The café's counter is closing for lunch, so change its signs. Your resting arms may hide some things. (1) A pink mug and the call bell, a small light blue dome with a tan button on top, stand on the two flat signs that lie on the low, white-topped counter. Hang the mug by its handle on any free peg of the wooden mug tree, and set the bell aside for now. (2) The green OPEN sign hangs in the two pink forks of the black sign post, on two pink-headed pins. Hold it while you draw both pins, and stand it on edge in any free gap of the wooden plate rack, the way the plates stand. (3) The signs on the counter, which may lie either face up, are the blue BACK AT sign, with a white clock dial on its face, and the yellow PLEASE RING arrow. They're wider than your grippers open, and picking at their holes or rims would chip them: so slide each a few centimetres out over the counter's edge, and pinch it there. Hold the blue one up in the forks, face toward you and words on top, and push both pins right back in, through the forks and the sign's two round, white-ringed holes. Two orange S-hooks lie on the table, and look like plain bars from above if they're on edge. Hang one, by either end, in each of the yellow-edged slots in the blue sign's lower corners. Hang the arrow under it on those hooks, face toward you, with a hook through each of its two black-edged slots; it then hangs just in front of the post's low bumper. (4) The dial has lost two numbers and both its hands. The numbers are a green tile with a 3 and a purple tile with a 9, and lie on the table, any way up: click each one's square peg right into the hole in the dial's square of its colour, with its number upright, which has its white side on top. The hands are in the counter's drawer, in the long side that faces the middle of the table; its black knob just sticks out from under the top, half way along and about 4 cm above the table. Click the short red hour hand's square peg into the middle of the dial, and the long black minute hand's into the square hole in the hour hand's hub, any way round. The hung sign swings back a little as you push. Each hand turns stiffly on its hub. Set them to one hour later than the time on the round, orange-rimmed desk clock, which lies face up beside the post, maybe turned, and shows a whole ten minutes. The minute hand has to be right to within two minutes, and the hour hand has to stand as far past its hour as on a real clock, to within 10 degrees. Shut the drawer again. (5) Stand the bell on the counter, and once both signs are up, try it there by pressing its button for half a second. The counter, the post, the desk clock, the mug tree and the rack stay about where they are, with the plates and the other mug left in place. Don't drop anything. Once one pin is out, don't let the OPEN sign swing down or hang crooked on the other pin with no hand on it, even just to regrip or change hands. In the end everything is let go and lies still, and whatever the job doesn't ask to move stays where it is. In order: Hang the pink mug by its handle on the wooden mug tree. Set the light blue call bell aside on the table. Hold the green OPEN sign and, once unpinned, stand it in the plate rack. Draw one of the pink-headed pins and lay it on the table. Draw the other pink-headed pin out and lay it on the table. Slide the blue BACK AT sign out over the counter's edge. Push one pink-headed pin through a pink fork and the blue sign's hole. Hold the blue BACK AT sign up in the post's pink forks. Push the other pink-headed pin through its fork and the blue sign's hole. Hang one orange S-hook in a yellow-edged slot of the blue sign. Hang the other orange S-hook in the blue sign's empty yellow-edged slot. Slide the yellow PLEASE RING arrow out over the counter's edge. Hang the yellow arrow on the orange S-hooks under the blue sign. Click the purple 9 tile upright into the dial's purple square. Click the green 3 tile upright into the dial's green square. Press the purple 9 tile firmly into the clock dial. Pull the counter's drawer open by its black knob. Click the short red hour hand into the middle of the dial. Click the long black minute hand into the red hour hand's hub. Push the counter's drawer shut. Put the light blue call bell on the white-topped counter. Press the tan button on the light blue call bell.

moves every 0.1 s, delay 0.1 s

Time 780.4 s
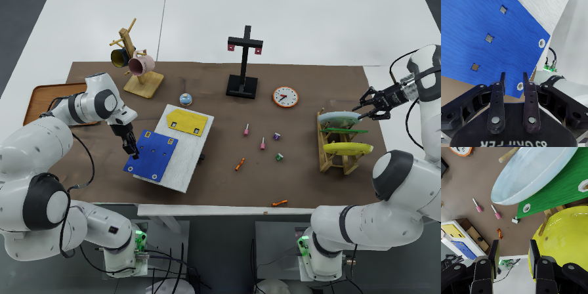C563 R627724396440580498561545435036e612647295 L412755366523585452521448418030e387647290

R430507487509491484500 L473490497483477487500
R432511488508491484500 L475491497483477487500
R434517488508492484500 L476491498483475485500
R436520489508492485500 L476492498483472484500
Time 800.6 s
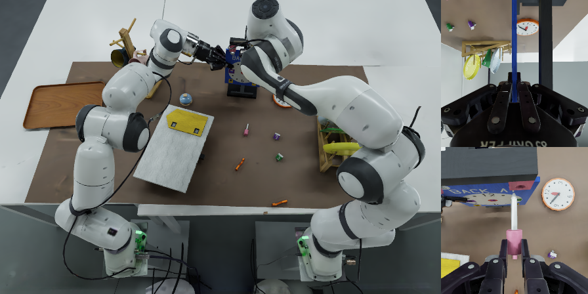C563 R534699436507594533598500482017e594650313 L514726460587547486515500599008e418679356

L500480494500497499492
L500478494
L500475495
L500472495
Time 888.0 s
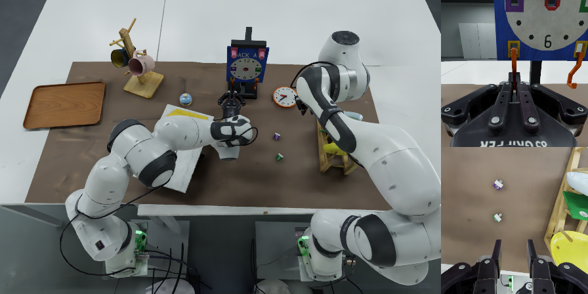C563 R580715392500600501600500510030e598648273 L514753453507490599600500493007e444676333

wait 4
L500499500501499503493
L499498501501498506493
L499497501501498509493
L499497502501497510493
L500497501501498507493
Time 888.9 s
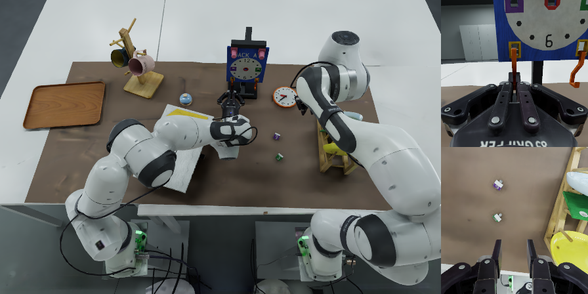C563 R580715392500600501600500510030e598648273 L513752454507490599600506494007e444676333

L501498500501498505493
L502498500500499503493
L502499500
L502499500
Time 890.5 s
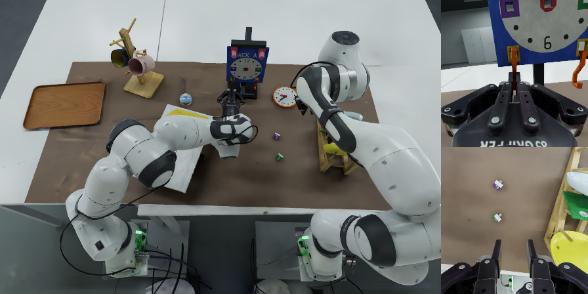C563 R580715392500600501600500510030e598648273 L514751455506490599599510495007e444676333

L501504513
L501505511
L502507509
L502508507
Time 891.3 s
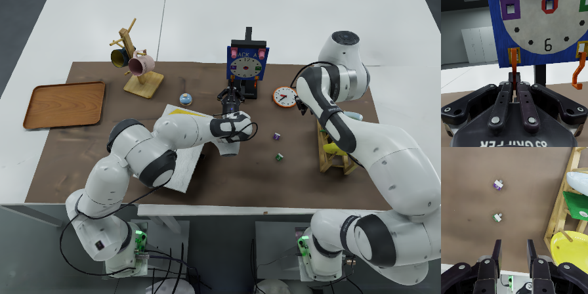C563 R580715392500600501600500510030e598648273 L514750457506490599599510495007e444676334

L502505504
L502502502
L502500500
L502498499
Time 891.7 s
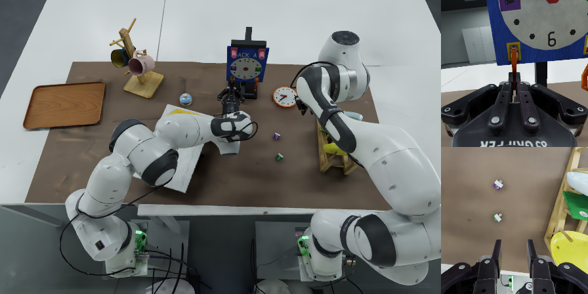C563 R580715392500600501600500510030e598648273 L514752459505490599599510496007e444678335

L501497498
L501497498
L500498499
L500498499
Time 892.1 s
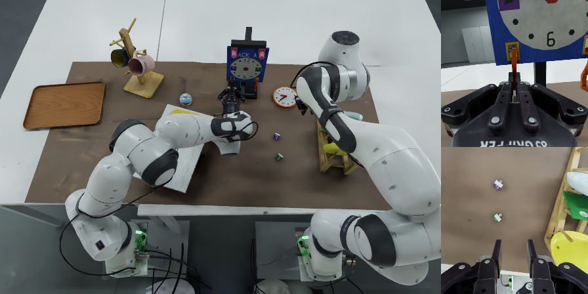C563 R580715392500600501600500510030e598648273 L514752459505490599599510496007e444678335

L500498499
L500498498
L500498498
L499499498
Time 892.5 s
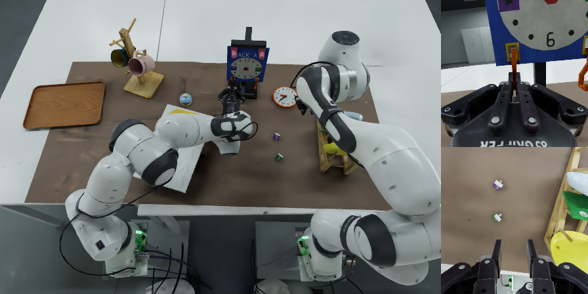C563 R580715392500600501600500510030e598648273 L514752459506490599599510495007e444678335

L499498498
L499498498
L499499498
L498499498
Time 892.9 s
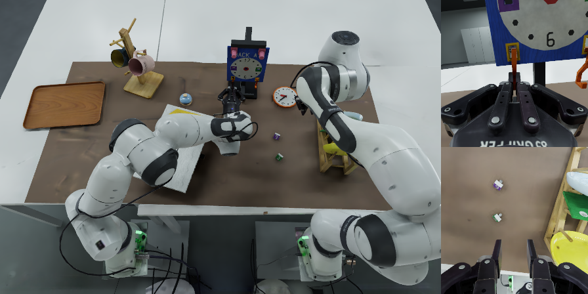C563 R580715392500600501600500510030e598648273 L514752459506490599599510495007e444678335

L498499498
L498499498
L498499498
L498500499
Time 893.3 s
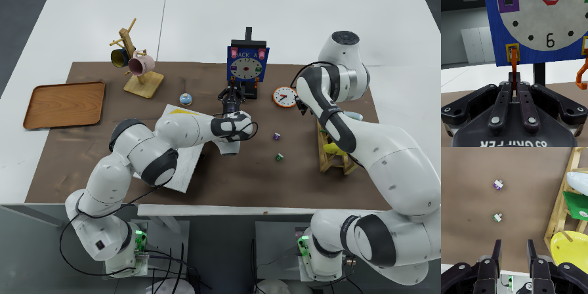C563 R580715392500600501600500510030e598648273 L514752458506490599599510495007e444678335

hold
hold
hold
hold
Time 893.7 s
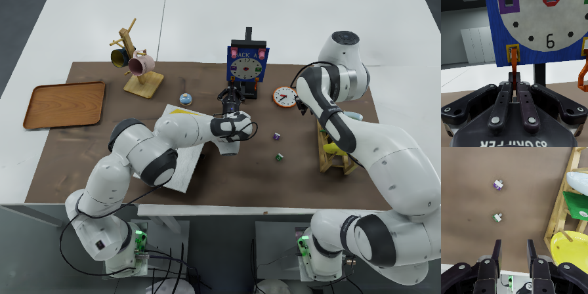C563 R580715392500600501600500510030e598648273 L514751458506490599599510495007e444677335

hold
hold
hold
hold
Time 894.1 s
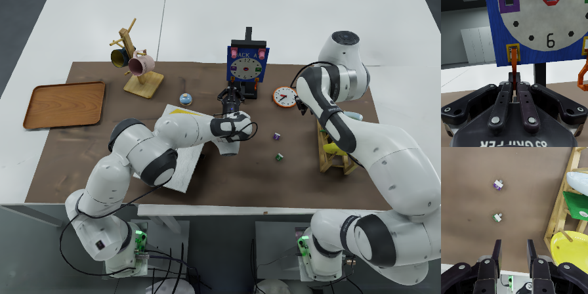C563 R580715392500600501600500510030e598648273 L514752458506490599599510495007e444677335

hold
hold
hold
hold
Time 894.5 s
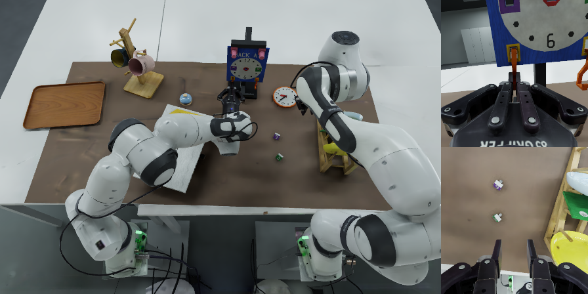C563 R580715392500600501600500510030e598648273 L514751458506490599599510495007e444677335

hold
hold
hold
hold
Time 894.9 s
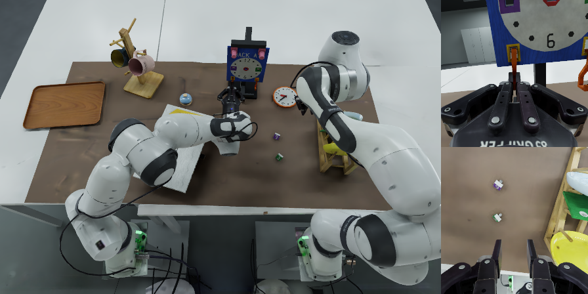C563 R580715392500600501600500510030e598648273 L514751458506490599599510495007e444677335

hold
hold
hold
hold
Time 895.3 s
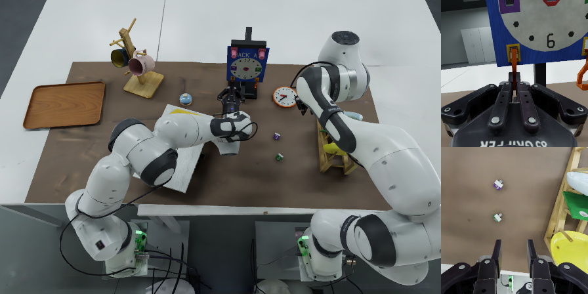C563 R580715392500600501600500510030e598648273 L514751458506490599599510495007e444678335

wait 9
L501501501
L501501502
L501503502
L501505502
L501508502
L501509502
L502507502
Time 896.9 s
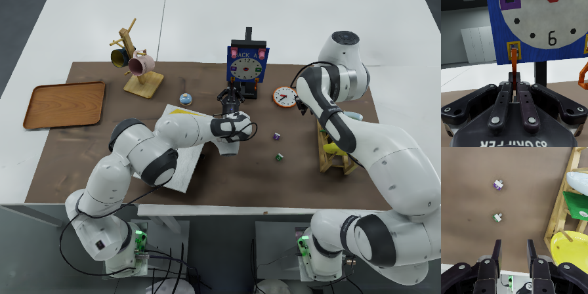C563 R580715392500600501600500510030e598648273 L514753458506490599599510495007e444678335

L502504502
L503501502
L503499502
L503499502501500500517
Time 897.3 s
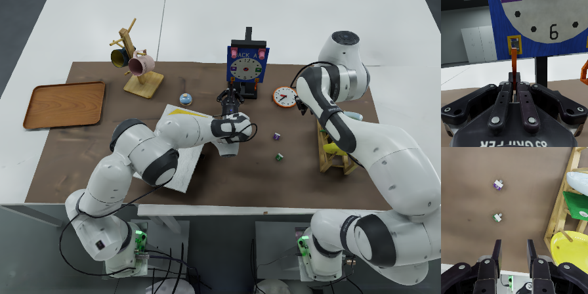C563 R580715392500600501600500510030e598648273 L513754458506490599599510495007e445679335

L503499502501500500517
L503499502501500500517
L504500502500500500506
L504500502
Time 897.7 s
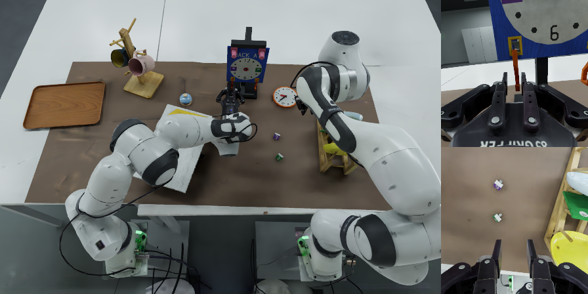C563 R580715392500600501600500510030e598648273 L513754458506490599599510496024e445679335

L504501502
L503501501
L502502500
hold
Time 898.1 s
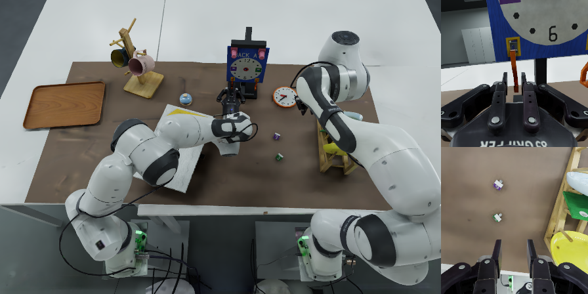C563 R580715392500600501600500510030e598648273 L514754459506489599599510495024e445679336

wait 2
L499501489
L499502478
L496502468500498501500
L490501461500496501500e493484489
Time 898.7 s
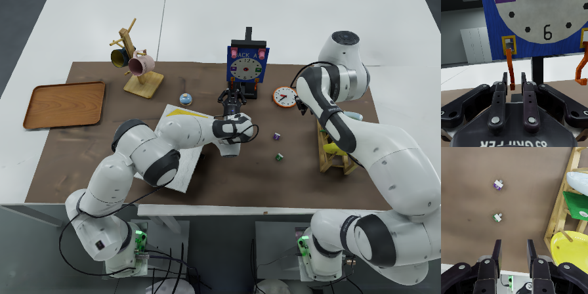C563 R580715392500600501600500510030e598648273 L516755457507489599599510494024e446679335

L477496462500490502500e491482488
L467490467498484504500
L456483472496479506500
L452479474495476507500
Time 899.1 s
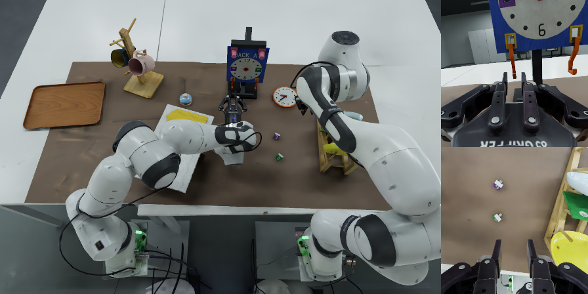C563 R580715392500600501600500510030e598648273 L512755448496489599599512506024e446678333

L446476472492472507500
L443476469490470507500
L438474464485468506506
L435473462481467505506
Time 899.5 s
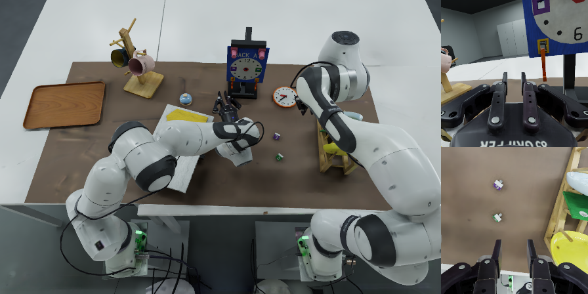C563 R580715392500600501600500510030e598648273 L500750443471494596594518529024e444674330

R489505501500496500500 L432471460475467502506
R478510503500492500500 L431470460471469499500
R466516505500487499500 L430469461466472494500
R458521509500483499500 L430470462464476491500
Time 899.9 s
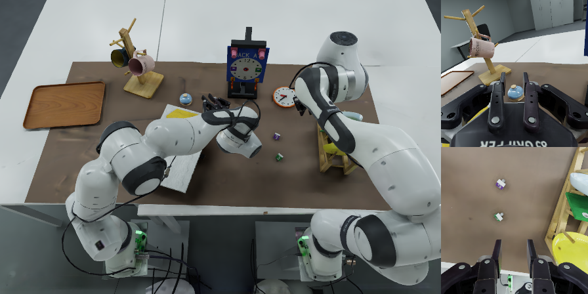C563 R576716391500600501599500515030e598648273 L479743432439518577578532555030e436665325

R448528515500478500536 L430470462462481487500
R442533520500474500536 L432473461460486483500
R439537523499472500536 L434476459460492479500
R438538524499471500523 L435478457462497476500
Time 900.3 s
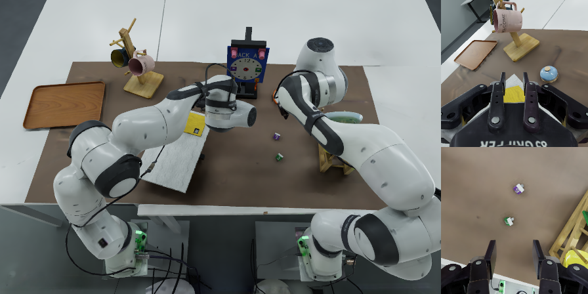C563 R561723393500600502592499538055e598647278 L461734425431553550572543554030e421656319

R438536524499471500511 L436479456464502473500
R438533525499471500500 L438481455466505470500
R437532525500472499500 L442483455470508469500
R436532525500473498500 L446484456473511468500
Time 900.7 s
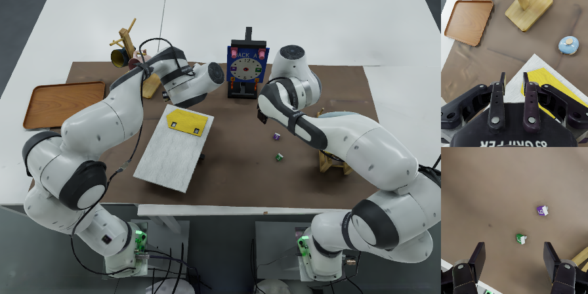C563 R546731395499600501580501560066e597647287 L446727418447580527583541539030e406649309

R434532524500474498500 L455488459478512470500
R432532522500475499500 L463492462482512472500
R430532521500477499500 L472495466486511476500
R429532520500478499500 L479498469489510478500
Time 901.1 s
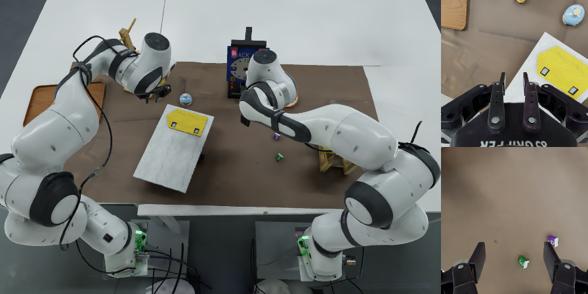C563 R527740399499600500560500580066e593648302 L429721410478597509596520521030e392647297

R427532519500480499500 L483498472491510480500
R425532518500481500500 L485498473491509480500
R425532517500483500500 L491500476494507485500
R426532516500484500500 L496501478496504490500
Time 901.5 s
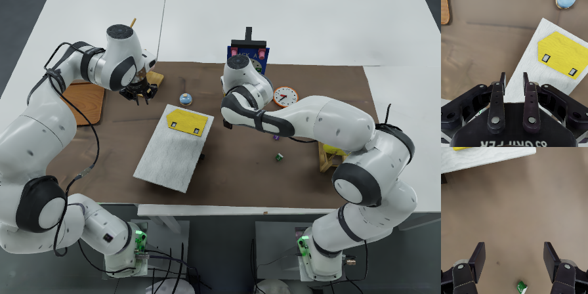C563 R508747401500600500544500590066e588653316 L423719408495600502599505512030e386647293

R434530515500487500500 L502502479497503494500
R441528514500489500500 L505503481497502496500
R455529513500493500500 L505503482497502496500
R466531511501495499500 L505503482497502496500
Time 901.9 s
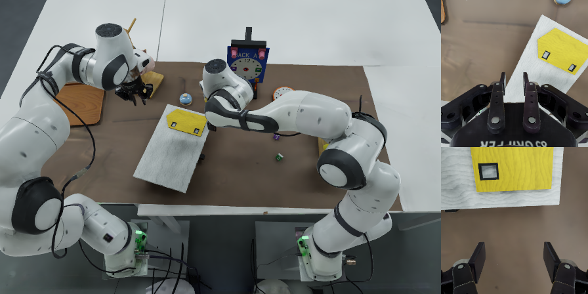C563 R494753402499600500534500594066e583658326 L423719407497600502599503511030e385647291

R478534510501497499500 L504502484498501497500
R484537509 L502501488
R488530508 L501499493
R490522508 L500499497
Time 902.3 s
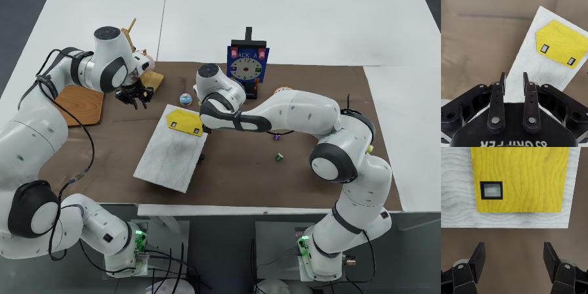C563 R489761404499600499530502595066e580662331 L424720402500600500600500510030e383648289

R491515507
R492511507
R492510507 L500501503
R492510507 L500501503
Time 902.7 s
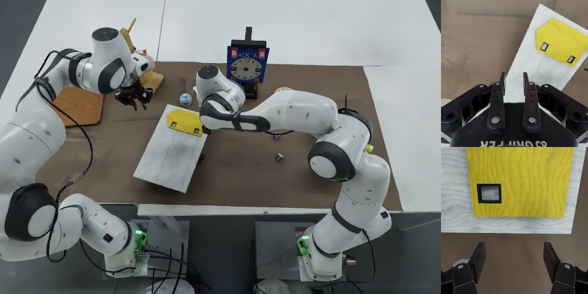C563 R489762404499600499530501595066e579663332 L424719402501600500600499510030e382648288

R492510505 L500501503
R493508504 L500501503
R495505503 L500501503
R498502503 L500501503
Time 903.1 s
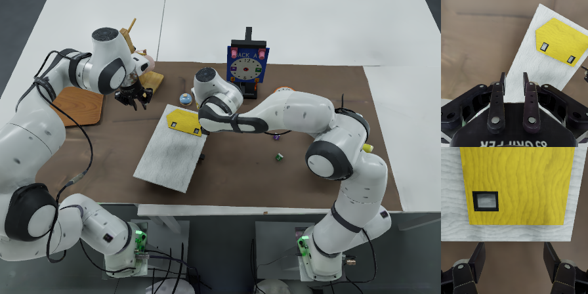C563 R487764405500600500530500595066e578664333 L424719402501600500600499510030e382648288

L500501503
R501498500 L500500503
R502497499 L500500502
R502498498 L500499502
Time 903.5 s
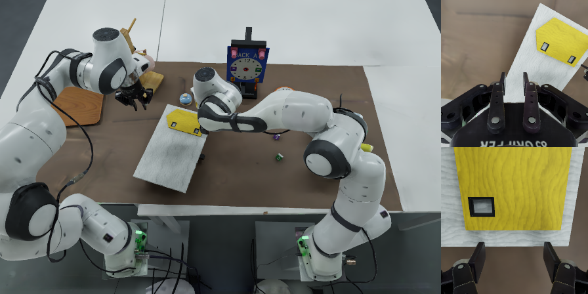C563 R486765406499600501531500595066e577665334 L424720402500600499600500510030e383648289

R502498498 L500498502
R502499498 L500498502
R502499498 L500498502
R502499498 L500498502
R502499498 L500499502
R502499498
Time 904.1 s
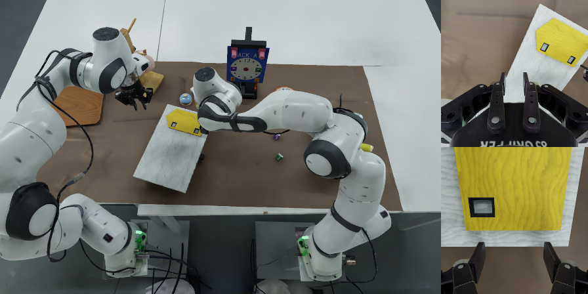C563 R486765406499600501531500595066e577665334 L424720402500600500600500510030e383648289

R502499498
R502499498
R503499498
R503499498
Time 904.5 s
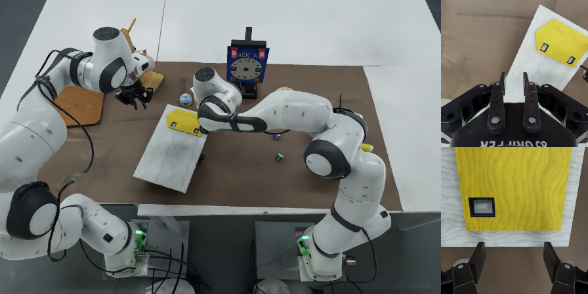C563 R486765406500600501531500595066e577665334 L424720402500600500600500510030e383648289

R503499498
R502502498
R502505498
R502505499
R501507500
R500507501
R499509502
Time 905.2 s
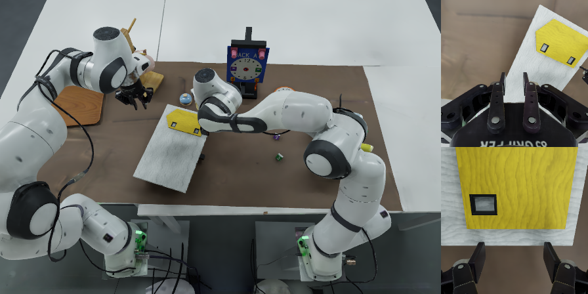C563 R487766405500600500531500595066e577665334 L424720403500600500599500510030e383648289

R499510503
R498511504
R497512505
R496510505
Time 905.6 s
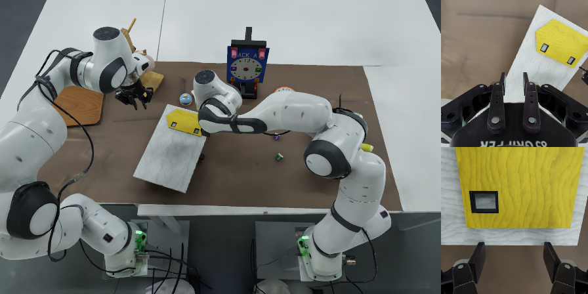C563 R488767404501600500530500595066e577665334 L424720403500600500599500510030e383648289

R496508505
R496508505
R496508505
R496508505
R496508505
R496508505
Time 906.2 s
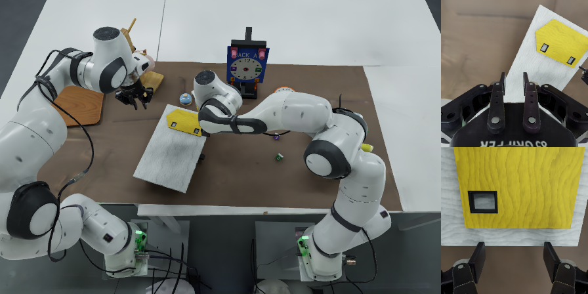C563 R488768404501600500530500595066e577665334 L424720403500600500599500510030e383648289

R497508504
R500500500
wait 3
R499497501
R497493503
R497491503
R497490503
R497491502
R498493502
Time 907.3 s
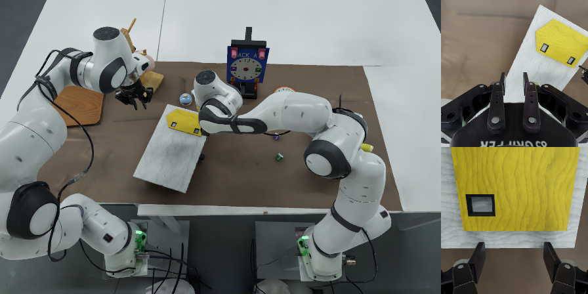C563 R487767405500600501531499595066e577665334 L424720403500600500599500510030e383648289

R498496502
R498498502
R498499501
R498500501
R497500501
R497499501
R497499501
R497499501
R497499501
R497499501
R497499501
R497499501
R497499502
R498499502
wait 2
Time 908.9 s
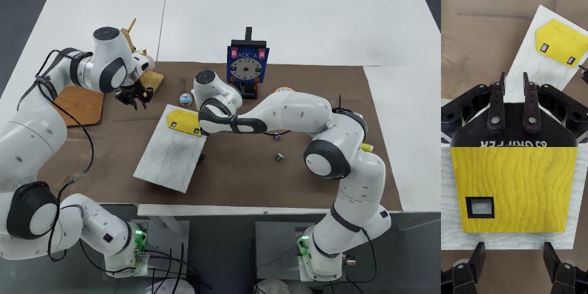C563 R487767406499600501531499595066e577665334 L424720403500600500599500510030e383648289

hold
hold
R501499499
R501499499
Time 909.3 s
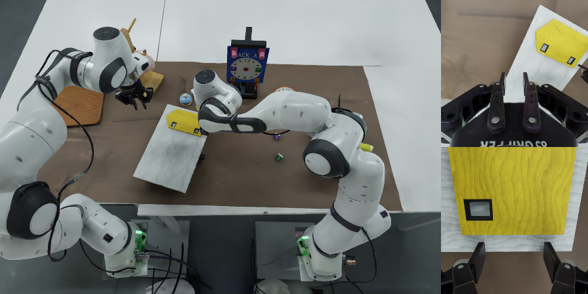C563 R486767406499600501531499595066e577666335 L424720403500600500599500510030e383648289

hold
hold
hold
hold
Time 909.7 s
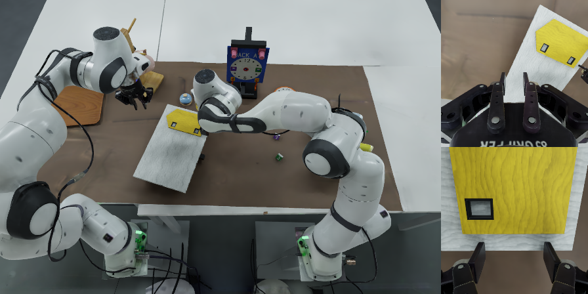C563 R487767406500600501531500595066e577666335 L424720403500600500599500510030e383648289

R496500501
R491500502
R487500504
R484501505
R483502506
R482502507
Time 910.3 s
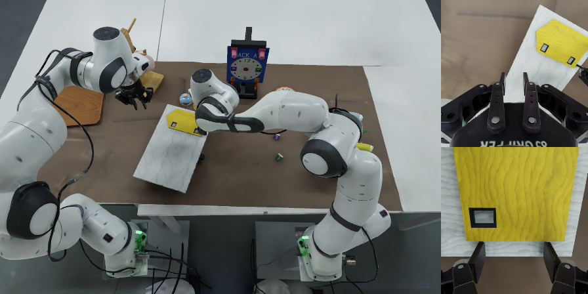C563 R483767406500600500530500595066e575668336 L424720403500600500599500510030e383648289

R482502507
R482501507
R481501507
R481501508
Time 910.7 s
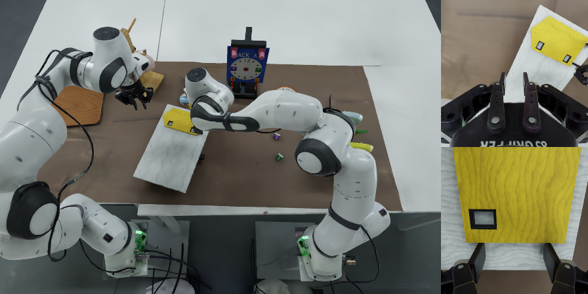C563 R479767407500600500530500595066e572671338 L424720403500600500599500510030e383648289

R481501508
R481501508
R482500507
R484500507
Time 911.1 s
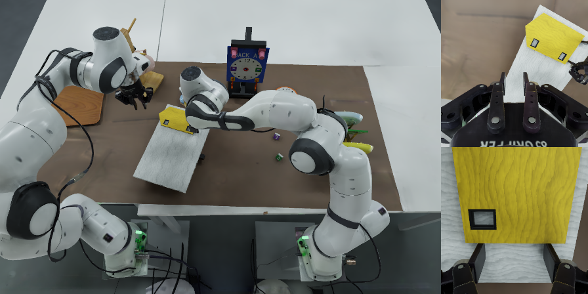C563 R475767409500600500530500595066e569674340 L424720403500600500599500510030e383648289

R485500506
R486500506
R487500506
R487500505
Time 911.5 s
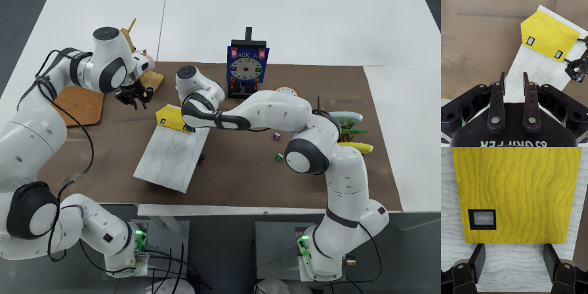C563 R471767410500600500530500595066e566678341 L424720403500600500599500510030e383648289

R489500505
R492500504
R494500503
R496500502
